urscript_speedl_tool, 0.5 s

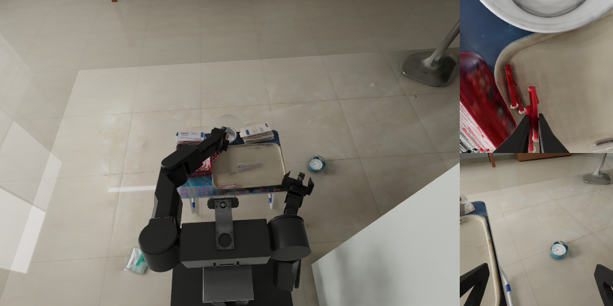R 321 1207 598, 34 30 89, 93 0 -36, 99. L -92 1239 768, -7 100 1, 96 7 -27, 8. Camera 1294, -2 85 52, 100 2 0

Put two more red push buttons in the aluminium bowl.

speedl(in_tool([0.000, 0.000, 0.000, 0.00, 0.00, 0.00]), a=5) # right
rq_move(2) # right
speedl(in_tool([0.123, 0.002, -0.111, -0.05, 0.53, -0.02]), a=5) # left
rq_move(246) # left
